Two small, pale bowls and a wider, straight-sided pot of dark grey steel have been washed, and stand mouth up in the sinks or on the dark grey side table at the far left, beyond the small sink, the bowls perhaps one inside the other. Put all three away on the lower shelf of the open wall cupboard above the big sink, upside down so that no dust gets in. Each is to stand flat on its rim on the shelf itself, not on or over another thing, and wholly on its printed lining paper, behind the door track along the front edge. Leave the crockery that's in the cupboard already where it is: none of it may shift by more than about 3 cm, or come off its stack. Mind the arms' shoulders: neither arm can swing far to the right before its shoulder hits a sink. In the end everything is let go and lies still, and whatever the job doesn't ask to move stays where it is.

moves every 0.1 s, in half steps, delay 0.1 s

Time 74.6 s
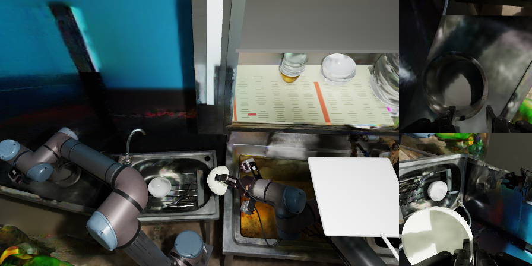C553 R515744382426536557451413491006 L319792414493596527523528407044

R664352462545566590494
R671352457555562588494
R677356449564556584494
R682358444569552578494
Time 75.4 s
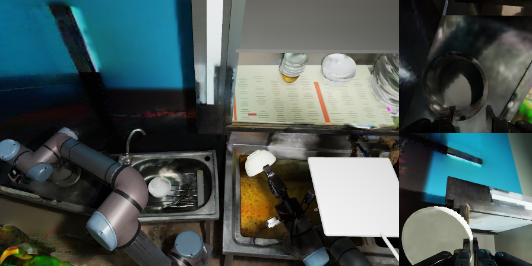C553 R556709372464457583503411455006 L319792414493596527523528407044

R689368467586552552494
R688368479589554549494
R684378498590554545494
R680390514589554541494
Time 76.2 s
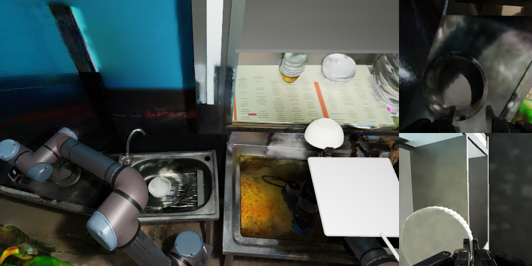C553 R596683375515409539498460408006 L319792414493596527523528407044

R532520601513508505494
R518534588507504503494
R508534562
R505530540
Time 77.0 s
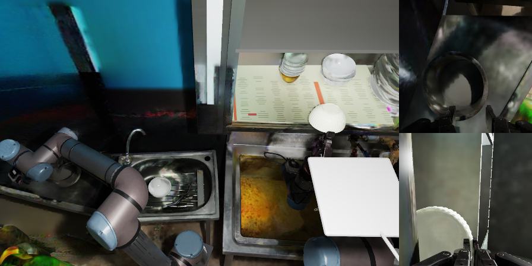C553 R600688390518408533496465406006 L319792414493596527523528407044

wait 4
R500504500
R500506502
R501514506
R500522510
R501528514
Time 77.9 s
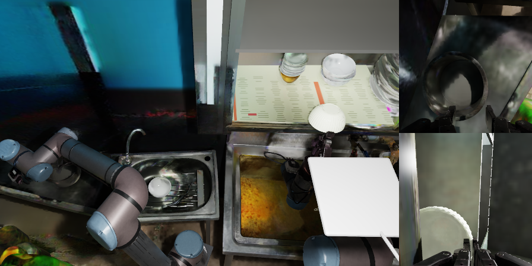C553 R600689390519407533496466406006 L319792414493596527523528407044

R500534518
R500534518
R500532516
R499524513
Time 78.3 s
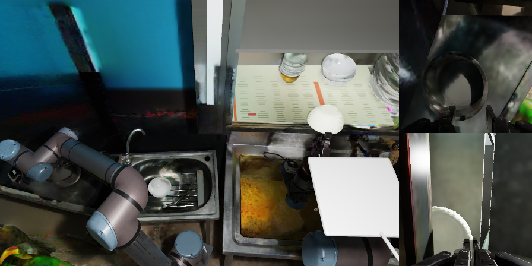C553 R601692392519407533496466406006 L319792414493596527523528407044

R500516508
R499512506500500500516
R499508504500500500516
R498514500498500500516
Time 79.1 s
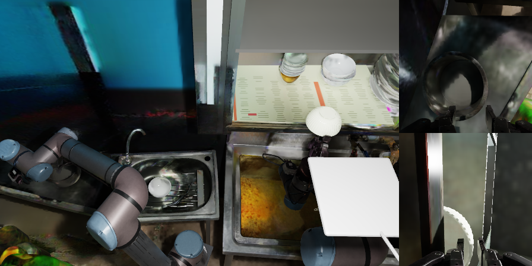C553 R600697393519408535496464407022 L319792414493596527523528407044

R487544462467500499500
R484530458450508495540
R483516461436514488540
R478502474423524477540
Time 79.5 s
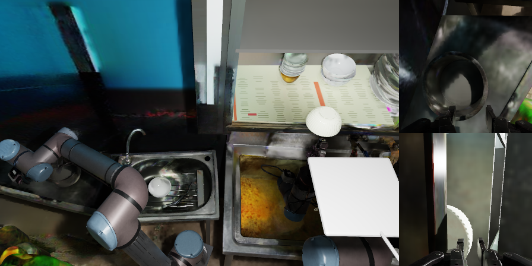C553 R599702389519415548494450414022 L319792414493596527523528407044

R475492489414532464540
R474486502409536453536
R473486508407538445522
R476486510408536441507
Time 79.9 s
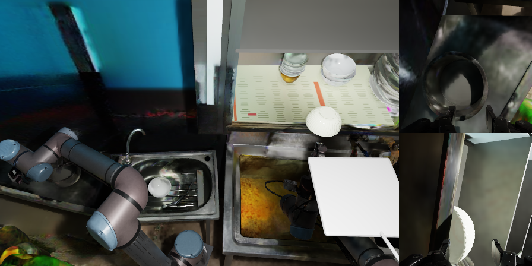C553 R596700388516434574474425439062 L319792414493596527523528407044

R478486509410534439506
R481488506411530436500
R484488504413528436500
R488488501415524433500
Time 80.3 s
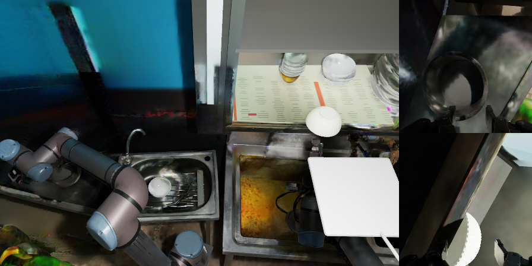C553 R593698390515462591448419475067 L319792414493596527523528407044

R491488498415522433500
R494488493416518431500
R498488490414514430500
R503490487414512428500
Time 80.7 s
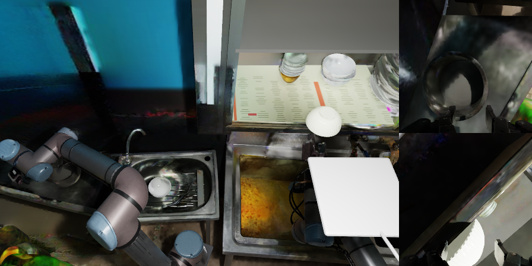C553 R592697391517492598426433507067 L319792414493596527523528407044

R507490484413510426500
R510490481413508426500
R512490479413506426500
R512490479421502432500
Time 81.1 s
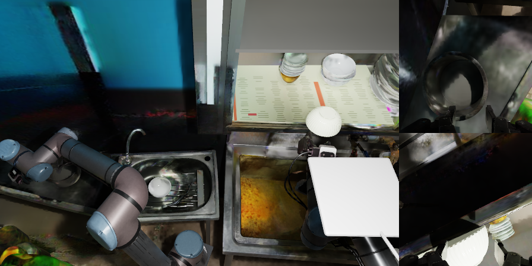C553 R592696390523522595411465530067 L319792414493596527523528407044

R512492481429502440500
R509494484449500456500
R506496488469500472500
R504498491482500484500
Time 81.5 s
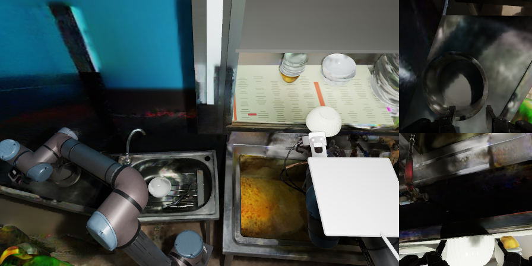C553 R594695388531540586407496536067 L319792414493596527523528407044

R501500496492500492500
hold
hold
hold
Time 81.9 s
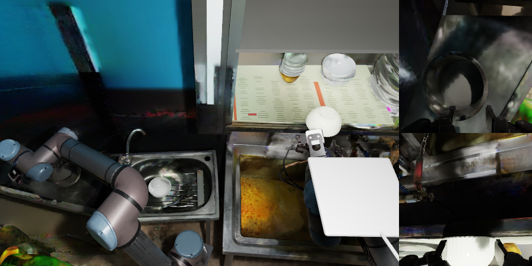C553 R594695388533542585407500536067 L319792414493596527523528407044

hold
hold
R504500509
R509500521
R518500543
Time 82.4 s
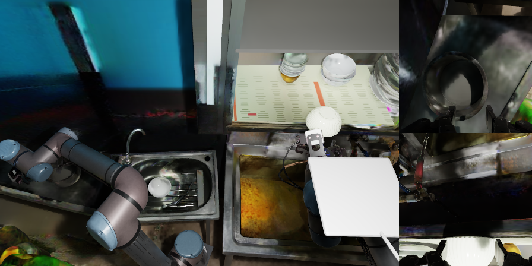C553 R594695388533542585407501536067 L319792414493596527523528407044

R529500563
R539498573
R548498575
R555498571
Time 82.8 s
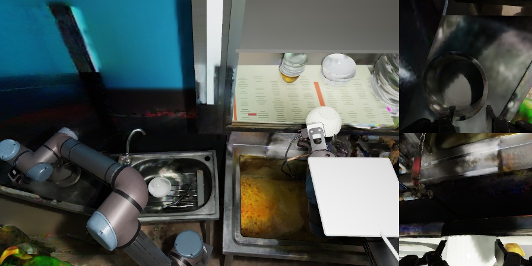C553 R597695395533542584407500536067 L319792414493596527523528407044

R560498564
R561500562
R563500557
R564500557
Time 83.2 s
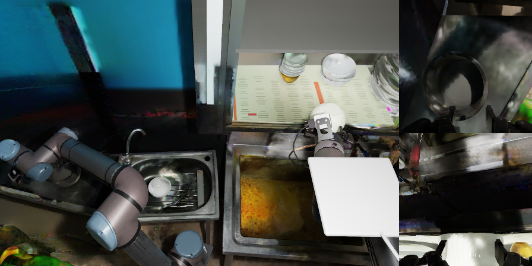C553 R604695403533542584407500536067 L319792414493596527523528407044

R564498555
R564498555
R564498555
R561498552
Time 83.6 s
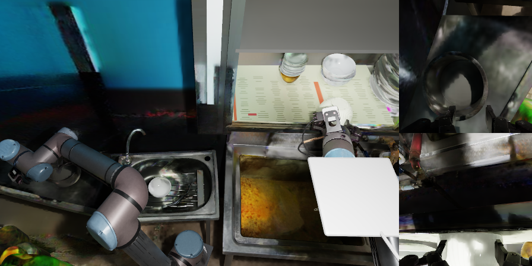C553 R612695410533542584407500536067 L319792414493596527523528407044

R558498548
R546500539
R536500531
R523500519
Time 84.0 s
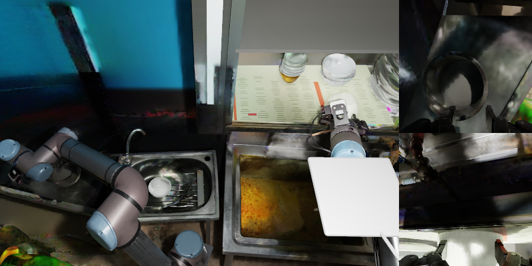C553 R618695415533542584407500536068 L319792414493596527523528407044

R515500511
R508498506
R505498503
R503498503
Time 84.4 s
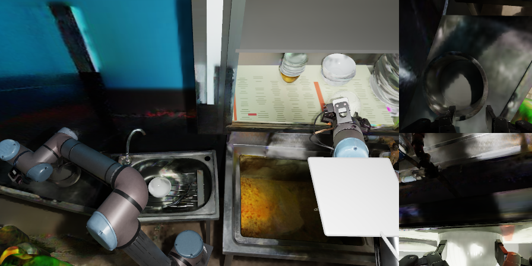C553 R620695416533542584407500536068 L319792414493596527523528407044

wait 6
R494500485
R489498470
R475496434
R461494400
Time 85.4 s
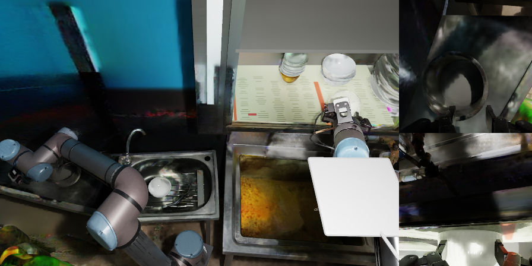C553 R619694415533542585407500536068 L319792414493596527523528407044

R443502380498498500500
R433508368496496501500
R407536382490490502468
R387562401484484504468
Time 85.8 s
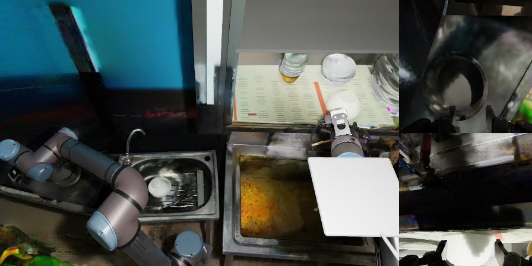C553 R612694401532543585406500535068 L319792414493596527523528407044

R366592424478478503468
R350616444472474504490
R339632459470474503477
R333640469467474501492
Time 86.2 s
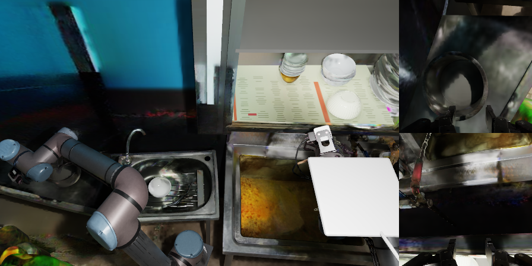C553 R596705392523551583404501526035 L319792414493596527523528407044

R330646482466474502500
R329650488465476500500
R329650498465478500500
R329650505465480500500
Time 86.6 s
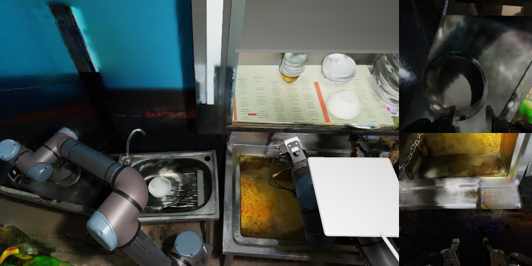C553 R576723391514562577401503516036 L319792414493596527523528407044

R329648513465482500500
R328648519465482500500
R327644524465484500500
R326642528467484499500
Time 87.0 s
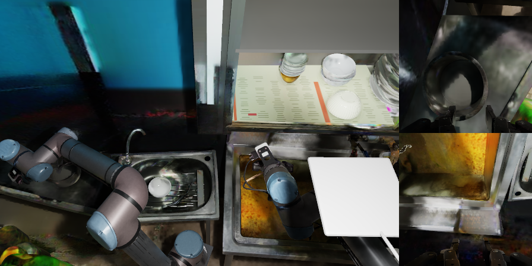C553 R555740393509573568400505507036 L319792414493596527523528407044

R324642530467484499500
R325640532467484497500
R323640535467484497500
R323640535469484497500
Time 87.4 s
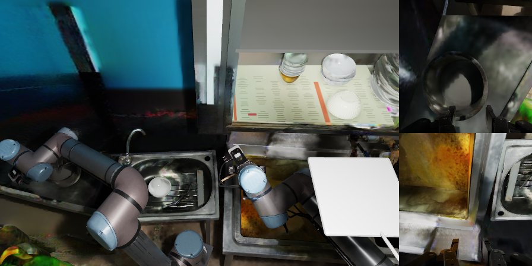C553 R531759398504583556400506499036 L319792414493596527523528407044

R323640535469484497500
R325640534469484499500
R326640536467486499500
R326640536467486499500
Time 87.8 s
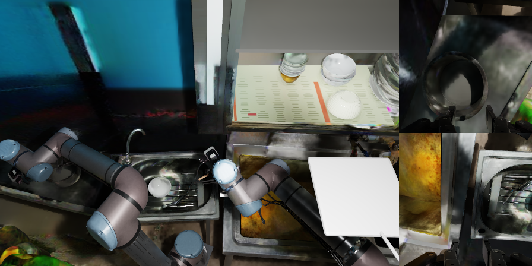C553 R513773402502588547400506493036 L319792414493596527523528407044

R325640540466486502500
R325638542464486502500
R324636549460484505500
R323632553457484508500
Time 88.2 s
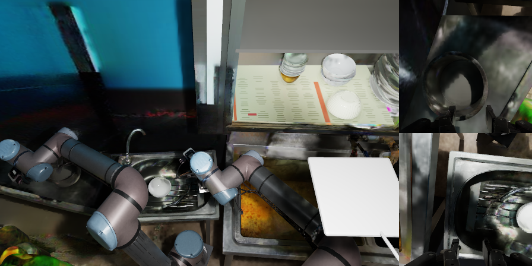C553 R492790407499594533401504486036 L319792414493596527523528407044

R323626559450482516500
R322622566445482521500
R333610569441482528500
R346600570438482533500
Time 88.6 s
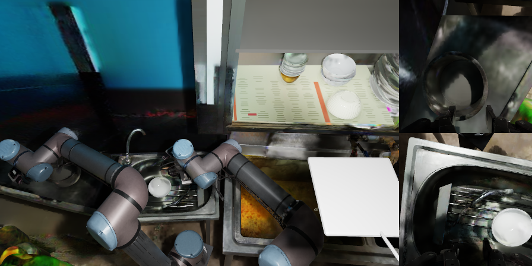C553 R470804415491599513402493479036 L319792414493596527523528407044

R378578559448486531500
R408560546455488529500
R443540528470492521500
R467524516482496512500
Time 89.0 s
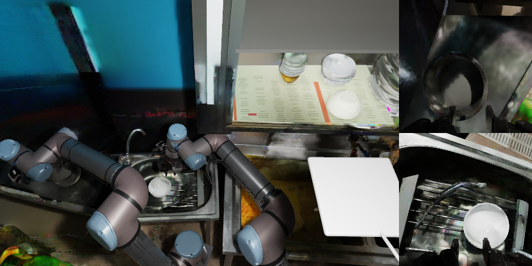C553 R456813422478597491406476477036 L319792414493596527523528407044

R483514508489498507500
R493508504
R496504501
hold
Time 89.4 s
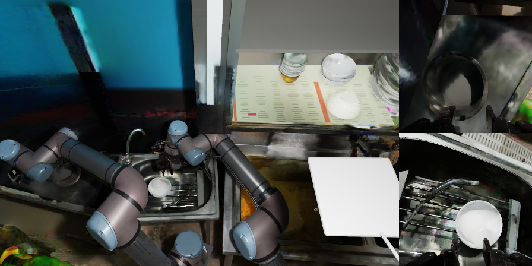C553 R454815423475596487407473477036 L319792414493596527523528407044

hold
hold
hold
hold
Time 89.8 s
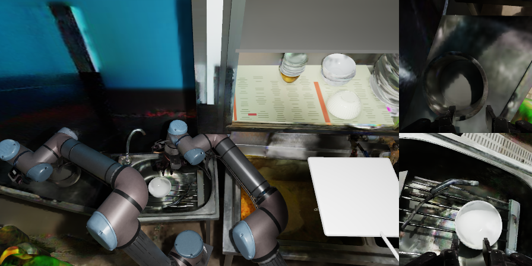C553 R454815423475596486407473477036 L319792414493596527523528407044

hold
R504510499502500501500
R506520499
R515542493505500505500
R522560489508500508500
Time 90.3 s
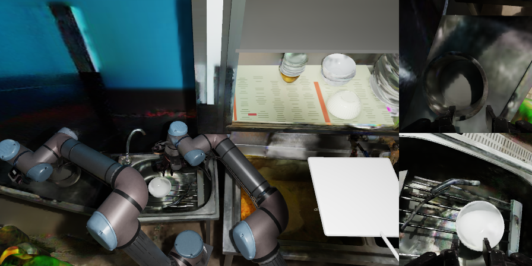C553 R454817423475596486407472477036 L319792414493596527523528407044

R525578482508500508500
R524588478508500508500
R514584480506500507500
R504578483505500505500
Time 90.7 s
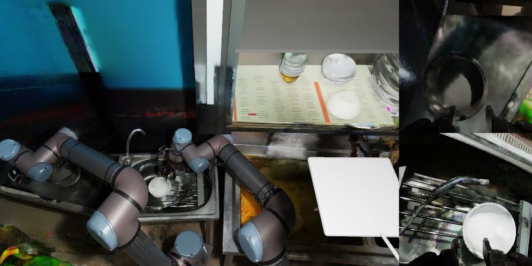C553 R457827421472595489408470476036 L319792414493596527523528407044

R495568487
R490560490
R486548491
R486540493
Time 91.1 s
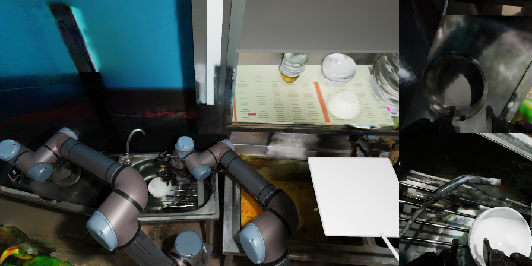C553 R456835419471595491408469476036 L319792414493596527523528407044

R491530496500500500464
R493518497500500500464
R498510499500500500464
R498506499
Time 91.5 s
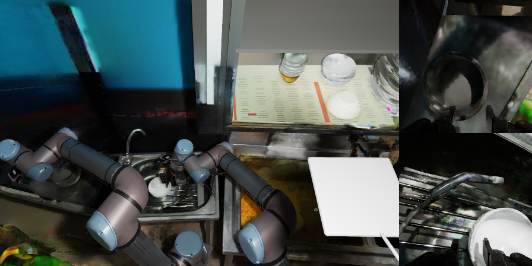C553 R455838419471595491408469476026 L319792414493596527523528407044

R500504498500500500473
R500502498500500500488
R500500498500500500492
R500500500500500500492
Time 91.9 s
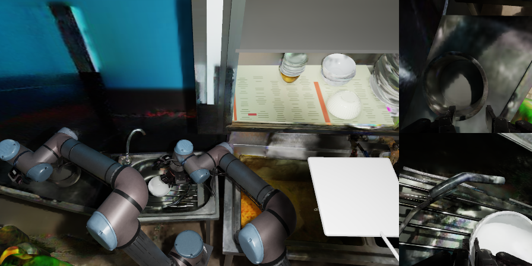C553 R455839419471595491408469476008 L319792414493596527523528407044

R500498500500500500492
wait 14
R500486500
R500474500
R504442499502498500492
R510414498503496497492
R537394490513482487492
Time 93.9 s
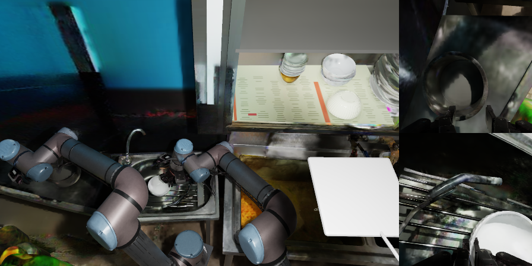C553 R455835419471595491408470475008 L319792414493596527523528407044

R561380482523470476492
R602374470537452463492
R633372463546438452492
R654368456555428444492
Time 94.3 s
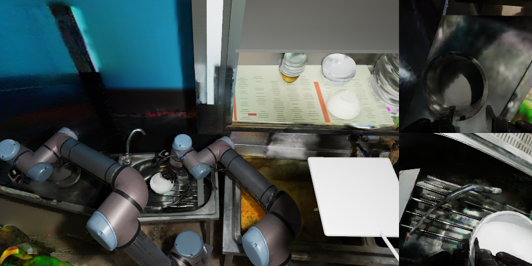C553 R464821417482598498410483460008 L319792414493596527523528407044

R668366455560422441492
R670362455564418440492
R671358457569418441492
R668354455573420444492
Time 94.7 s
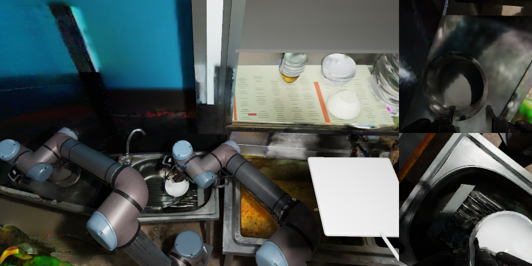C553 R483805412503598522428517432008 L319792414493596527523528407044

R666352454576424448492
R663348452579430453492
R661346451580436457492
R659342449582444463492
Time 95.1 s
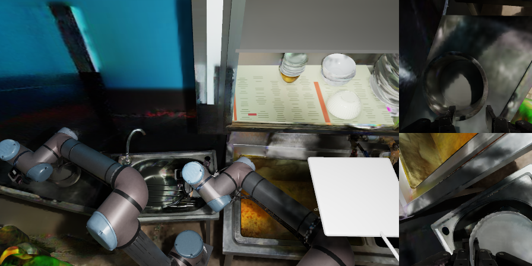C553 R503786407509584554459552426008 L319792414493596527523528407044

R656340446583450467492
R653338444584458472492
R649336441585462476492
R646336438584468481492
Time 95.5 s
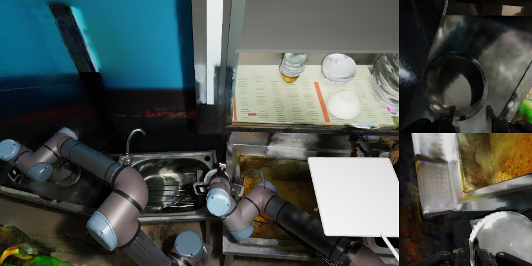C553 R522764400503555583483582446008 L319792414493596527523528407044

R643336434585472485492
R640340431586478488492
R637344427588482492492
R635346419591486495492
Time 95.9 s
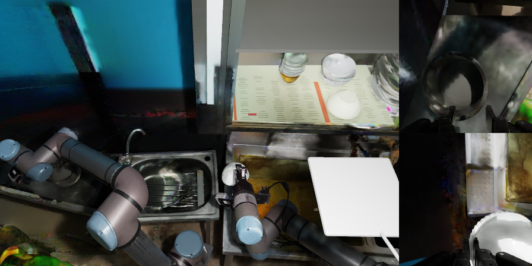C553 R537747394496527596492596473008 L319792414493596527523528407044

R634348414594490499492
R636346405597496500492
R637346399601500503492
R637342399604508505492
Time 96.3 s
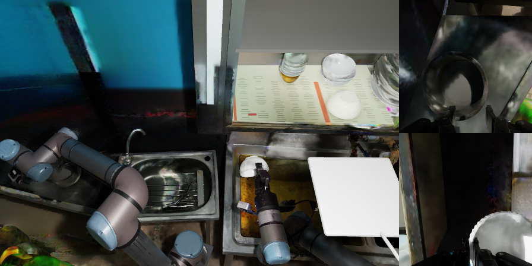C553 R553728384491488599492599511008 L319792414493596527523528407044

R637338401608512506492
R636334413612520507492
R633330426615524508492
R629336454616528506492
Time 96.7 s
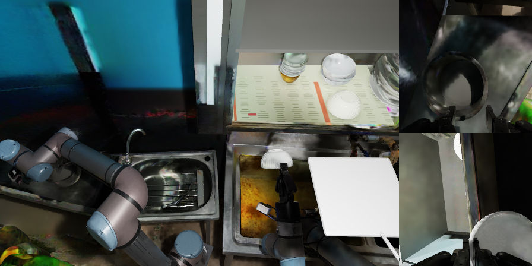C553 R569708374498446584490584554008 L319792414493596527523528407044

R624338478616532504492
R609370518602530499492
R594400552589528494492
R568444589562520494492
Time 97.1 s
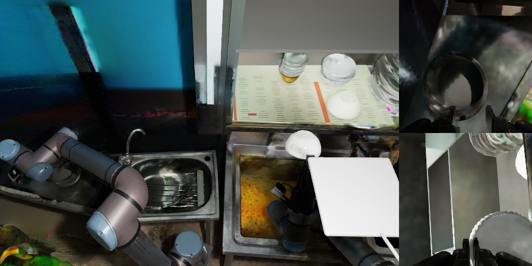C553 R584688372508414550497550586008 L319792414493596527523528407044

R546478619540514495492
R528510621522508497492
R517530617510504498492
R509544592
